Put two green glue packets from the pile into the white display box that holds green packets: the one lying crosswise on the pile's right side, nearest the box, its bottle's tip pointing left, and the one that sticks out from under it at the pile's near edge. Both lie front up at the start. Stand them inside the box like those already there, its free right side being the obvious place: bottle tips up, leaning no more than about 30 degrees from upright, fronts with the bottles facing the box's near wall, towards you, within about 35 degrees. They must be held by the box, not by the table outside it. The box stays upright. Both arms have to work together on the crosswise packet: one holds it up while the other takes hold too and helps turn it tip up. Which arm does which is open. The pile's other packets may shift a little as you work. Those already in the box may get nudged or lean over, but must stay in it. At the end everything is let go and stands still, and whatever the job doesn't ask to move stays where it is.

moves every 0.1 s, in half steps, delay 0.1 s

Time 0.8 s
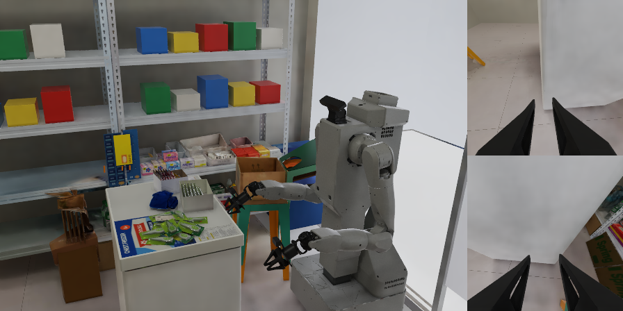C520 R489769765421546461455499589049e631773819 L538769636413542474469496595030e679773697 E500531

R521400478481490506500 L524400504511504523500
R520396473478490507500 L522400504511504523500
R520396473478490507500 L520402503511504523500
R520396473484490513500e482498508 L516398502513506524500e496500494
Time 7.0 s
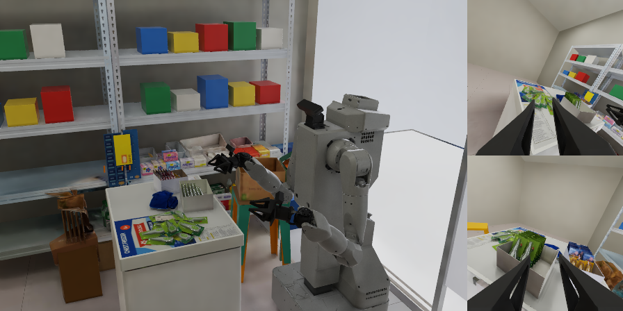C520 R473688725425490435438476575049e576768807 L517686614403478502512456589030e631772664 E500531

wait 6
R491496488504498499500 L488494498500504500500
R484490475511496500500 L478490496499506497500
R471480457517492500500 L460478494500512494500e483480424
R461470450521490501500 L452466491500514494500e480472399
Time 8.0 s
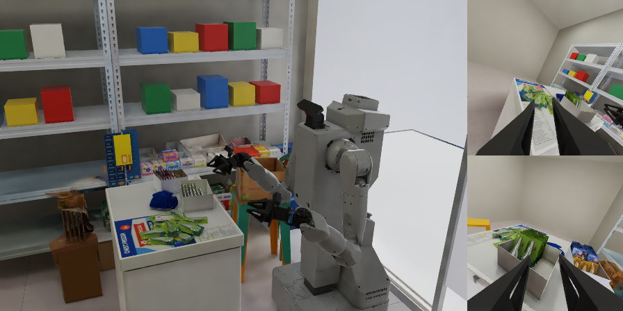C520 R470688720427496432435472571049e569766807 L513686614402480506515454588030e628770658 E500531

R457468448520490503500 L449462488498516493500e473466392
R455468447520490503500 L447462483498514493500
R456470446523488502500 L445462486498516493500
R454468445523488500500e389430506 L440460489500518494500e460450405
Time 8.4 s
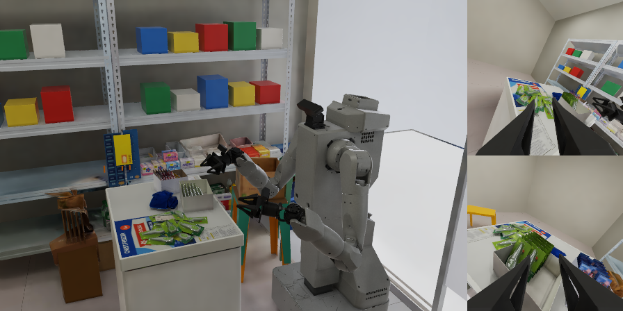C520 R462684707433509426429462559049e548756807 L500680613403486519524452585030e623763640 E500531

R466472466516494502500e418444508 L461468490499510496500e494456411
R463470461516492502500e418440502 L462470482498510493500e495450409
R460472451521490501500 L453468483498514493500
R456472441523488500500 L443460481498516493500
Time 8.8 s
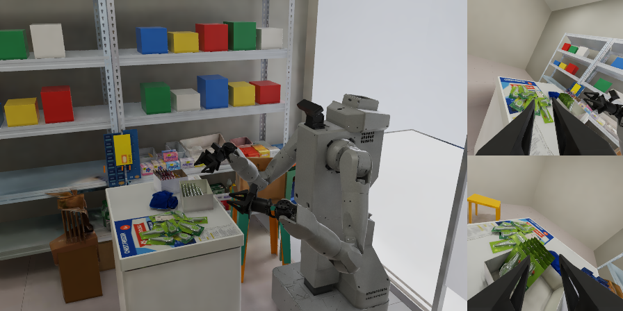C520 R457682699438517424426456550049e535747807 L493676611404491527528451582030e618756627 E500531

R465468462516494502500e431436492 L464464489499510497500e484448432
R461466460516494502500e429428489 L467466492501510498500e497444427
R458466453521490501500 L463474484498512493500
R454468445523488500500 L453468477499512491500
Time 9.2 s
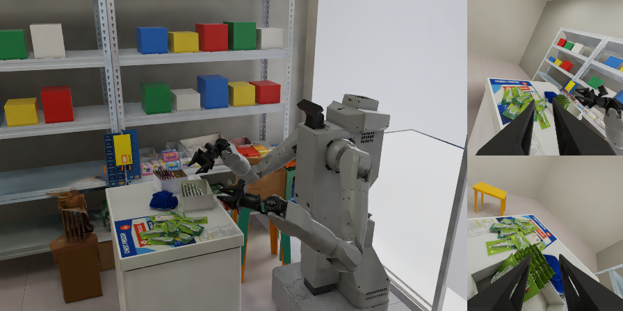C520 R451679690443527423423450540049e522734805 L483673610407495536533449579030e613746616 E500531

R463466461516492502500e444430479 L471464487501508498500e488444445
R460464458518492502500e443422475 L482472496500506500500e512448445
R458466451521490501500 L488490491497504497500
R455464443523488502500 L485486482499502497500
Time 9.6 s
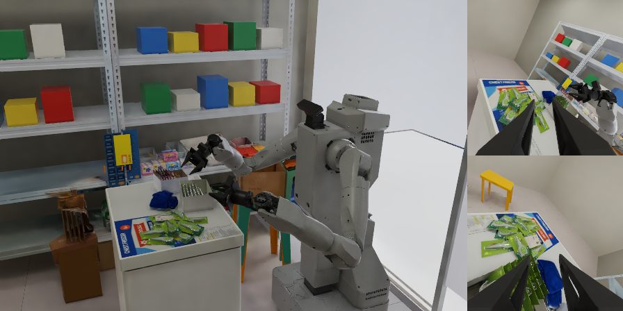C520 R444677681448539424420446527049e512721801 L478669610409498541536447577030e611737607 E500531

R467466461514494503500e459430472 L491482495e514460462
R473474456520492499500e458418470 L497490503e531458456
R480490448531488496500 L504498495e538460454
R487510455538488495500e459400466 L506492483
